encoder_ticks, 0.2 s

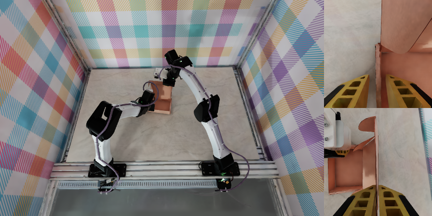R joints 28 142 153 -77 -12 -54, 478 -17 169, 24 37 -89, 97 -15 20, 1. L joints -33 111 61 -1 -16 -18, 415 92 35, 64 -9 -76, -15 -99 -1, 24. Camera -162 0 963, 50 0 -86, -1 -100 -1
2364,3668,3790,1176,1910,1436,1,1676,3313,2743,2032,1868,1838,24

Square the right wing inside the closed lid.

2364,3668,3790,1176,1910,1436,0,1676,3304,2743,2025,1869,1837,24
